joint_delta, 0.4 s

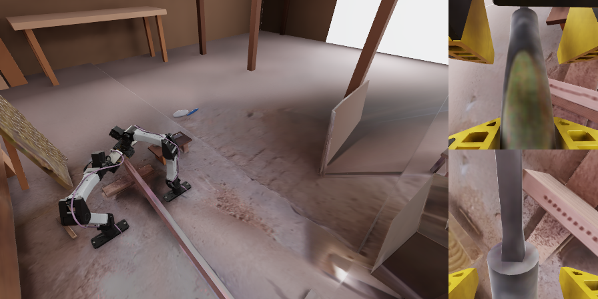R joints 35 82 90 -64 8 91, 301 -50 279, 53 19 -82, -70 -46 -56, 63. L joints -37 59 52 -19 4 36, 271 12 269, 67 -59 -45, -74 -46 -50, 33. Camera -929 185 1176, 57 -53 -63, -68 -73 0

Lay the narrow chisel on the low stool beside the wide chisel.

R498499501499499498437 L500500501499500499467
